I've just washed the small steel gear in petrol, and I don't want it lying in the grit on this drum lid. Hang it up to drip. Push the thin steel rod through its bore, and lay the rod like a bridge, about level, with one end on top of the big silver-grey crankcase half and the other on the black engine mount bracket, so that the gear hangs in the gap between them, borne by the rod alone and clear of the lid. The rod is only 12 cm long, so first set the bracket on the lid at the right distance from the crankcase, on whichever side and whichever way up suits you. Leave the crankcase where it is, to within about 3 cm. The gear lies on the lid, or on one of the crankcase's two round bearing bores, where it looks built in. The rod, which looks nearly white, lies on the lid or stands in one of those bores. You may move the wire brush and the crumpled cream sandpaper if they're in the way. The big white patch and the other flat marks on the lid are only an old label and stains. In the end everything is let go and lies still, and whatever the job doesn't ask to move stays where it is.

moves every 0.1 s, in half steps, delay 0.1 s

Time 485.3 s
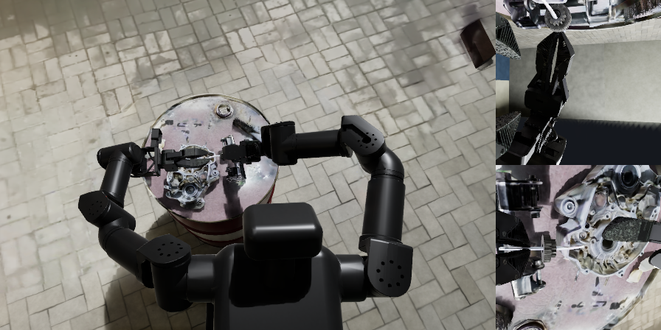C570 R482800373450583526491466593003e579697332 L467775361600500509500400500065e405730296

hold
R500504500
R502508502
R502510500
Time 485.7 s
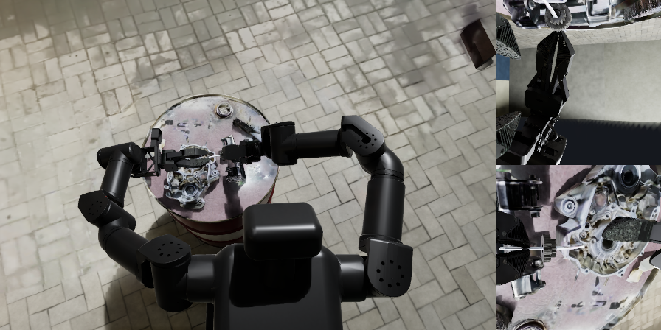C570 R482800373450583526491465593003e579698332 L467775361600500509500400500065e405730296

R500510498
R500508498
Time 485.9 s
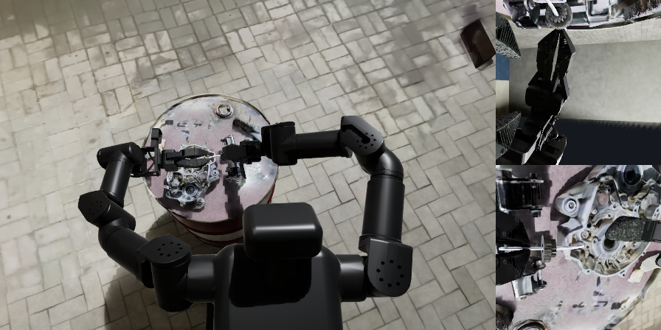C570 R482801373450583526491465593003e579698332 L467775361600500509500400500065e405730296

R500506500e507518497
R502504500500500500521e509518498
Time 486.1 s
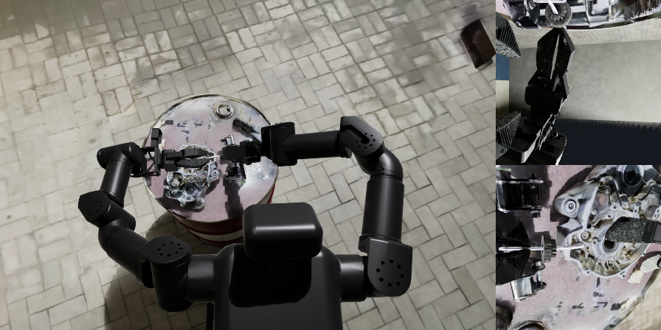C570 R481802374450583526490465593003e579699331 L467775361600500509500400500065e405730296

R503504497498502500521
R503502495498500500517
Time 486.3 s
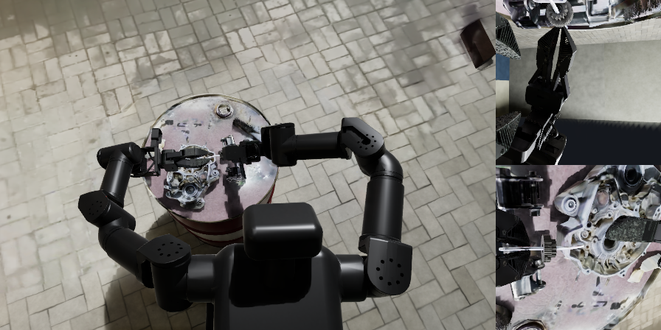C570 R482802374450583526491465593017e580700331 L467775361600500509500400500065e405730296

R499500496498500500507
R508488493
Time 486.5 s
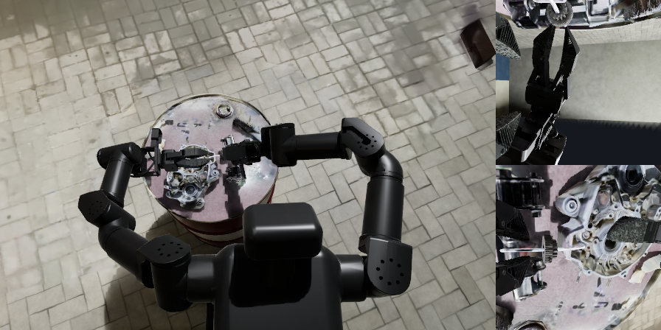C570 R482802373450583526491465593023e580700331 L467775361600500509500400500065e405730296

R516474491e527492498
R529454490e544478495
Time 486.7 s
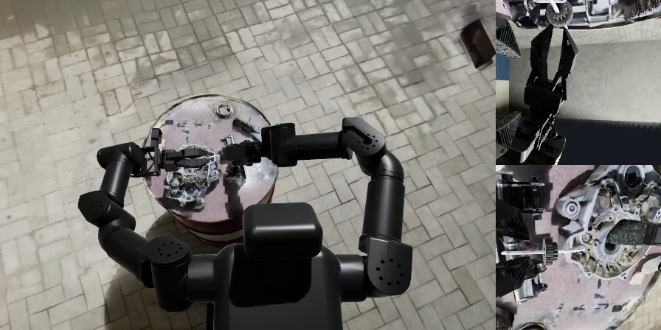C570 R483800372451583525490466593023e582699331 L467775361600500509500400500065e405730296

R538446486
R562452489502500500527
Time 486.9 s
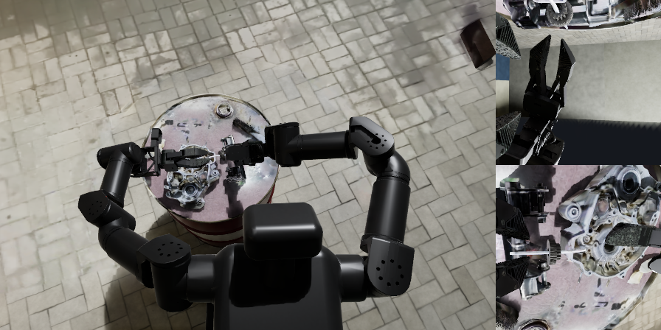C570 R487795370451583525490466594023e587696330 L467775361600500509500400500065e405730296

R582462491502500500527
R590478493500502500520
